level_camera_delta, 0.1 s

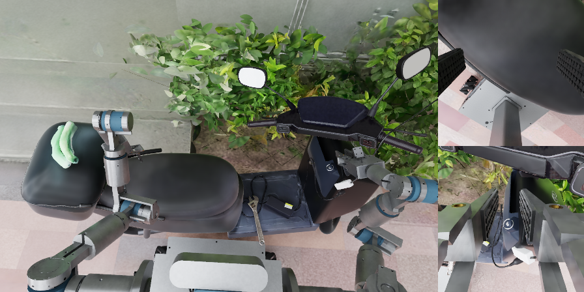R 472 926 460, 4 77 64, 97 -18 15, 24. L -343 1070 460, 0 100 1, 78 0 62, 92. Camera 1984, 2 89 46, 100 -2 0

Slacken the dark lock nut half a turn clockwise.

R535463525509501497499 L500500500
